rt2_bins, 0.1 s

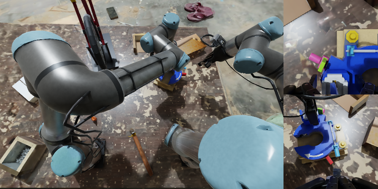R 485 -347 218, 21 27 -94, 78 -62 0, 0. L 560 -130 118, 0 0 -100, -45 -89 0, 76. Camera 82 12 780, 36 -3 -93, -1 -100 2

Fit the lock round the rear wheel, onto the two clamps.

0 128 128 128 128 128 128 254 128 128 128 128 128 128 32
